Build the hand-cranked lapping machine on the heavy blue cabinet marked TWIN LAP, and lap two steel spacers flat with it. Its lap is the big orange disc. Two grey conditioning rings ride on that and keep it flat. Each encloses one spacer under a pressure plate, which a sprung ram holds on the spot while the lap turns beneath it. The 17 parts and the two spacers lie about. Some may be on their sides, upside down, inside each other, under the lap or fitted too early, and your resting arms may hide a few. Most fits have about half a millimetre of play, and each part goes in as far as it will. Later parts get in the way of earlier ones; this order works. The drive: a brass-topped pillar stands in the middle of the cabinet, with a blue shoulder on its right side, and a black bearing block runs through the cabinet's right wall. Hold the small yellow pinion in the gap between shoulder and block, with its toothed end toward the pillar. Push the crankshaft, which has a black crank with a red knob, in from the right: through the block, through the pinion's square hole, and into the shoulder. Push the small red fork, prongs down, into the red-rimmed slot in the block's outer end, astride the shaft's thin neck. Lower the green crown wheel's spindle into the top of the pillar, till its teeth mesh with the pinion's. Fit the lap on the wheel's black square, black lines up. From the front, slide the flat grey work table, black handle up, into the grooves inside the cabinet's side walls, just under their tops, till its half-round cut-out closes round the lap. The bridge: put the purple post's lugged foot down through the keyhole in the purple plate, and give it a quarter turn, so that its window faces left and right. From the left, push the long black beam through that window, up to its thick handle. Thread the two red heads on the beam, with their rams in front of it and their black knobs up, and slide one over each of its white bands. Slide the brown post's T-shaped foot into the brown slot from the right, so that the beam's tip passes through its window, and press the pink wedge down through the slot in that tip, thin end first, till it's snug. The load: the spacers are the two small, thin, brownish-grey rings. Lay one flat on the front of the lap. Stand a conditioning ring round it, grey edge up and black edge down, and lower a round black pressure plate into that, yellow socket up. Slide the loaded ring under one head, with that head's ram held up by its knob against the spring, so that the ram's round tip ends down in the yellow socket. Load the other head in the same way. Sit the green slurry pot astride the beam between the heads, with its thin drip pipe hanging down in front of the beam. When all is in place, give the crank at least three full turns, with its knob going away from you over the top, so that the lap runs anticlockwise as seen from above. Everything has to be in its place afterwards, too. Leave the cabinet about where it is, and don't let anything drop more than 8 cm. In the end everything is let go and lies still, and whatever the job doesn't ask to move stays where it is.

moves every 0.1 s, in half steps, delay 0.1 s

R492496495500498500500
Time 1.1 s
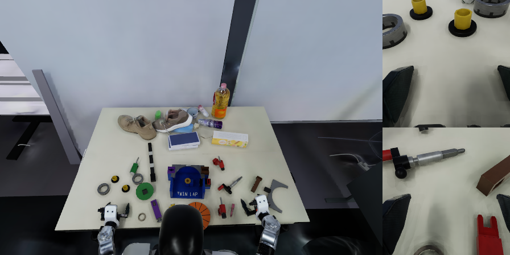C549 R581739345473542587595500530085e568716266 L422746339499535594600505499086e441721255

R481492489498494498500
R458482479498486496500
R442474472498482496500
R428468469498478496500
R424468469496476494500
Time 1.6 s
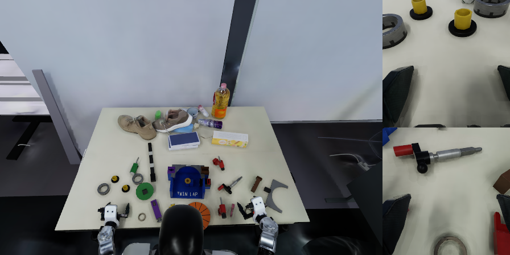C549 R574737341467545583593498538085e568715261 L422746339499535594600505499086e441721255

R428472473496476494500
R424476477496476496492
R422482478496476496492
R422488478494476494495
R418494478494474494491
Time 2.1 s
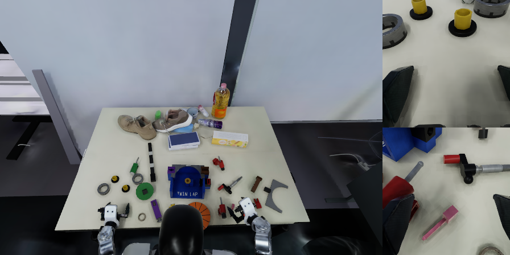C549 R558731335455549575584495554078e569712257 L422746339499535594600505499086e441721255

R414500480492472495492
R416502482492474497495
R415502484492474495491
R413504482490472495491
R416506482490472495495
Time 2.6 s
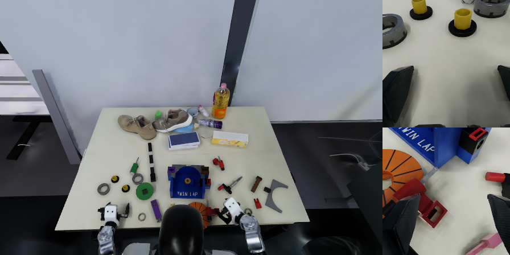C549 R541730332444555562571493570064e571711260 L422746339499535594600505499086e441721255

R416510480488474495491
R414510480488474495491
R416512478488474495495
R418514480488474495493
R416518482487472493493
